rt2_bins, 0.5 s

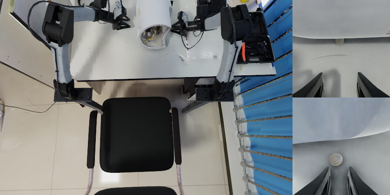R 420 -179 12, 16 91 -39, 98 -17 0, 27. L 433 96 48, 8 -86 -50, -100 -9 -1, 44. Camera -209 -15 879, 22 0 -98, 0 -100 0

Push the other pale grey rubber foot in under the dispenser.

0 128 129 129 128 128 128 187 128 128 128 128 128 128 139
